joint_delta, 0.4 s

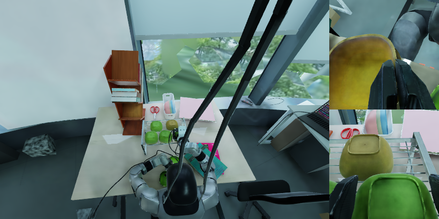R joints -65 -27 23 -6 84 48 -70, 418 -55 208, 94 3 -35, 3 -100 0, 69. L joints -59 40 -66 1 -24 -24 -72, 140 -30 68, -61 -58 -54, -48 81 -34, 2. Camera -115 66 1021, 67 -3 -74, -6 -100 -1

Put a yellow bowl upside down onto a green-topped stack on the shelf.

R468492472495538518484501 L457553524409429571507498
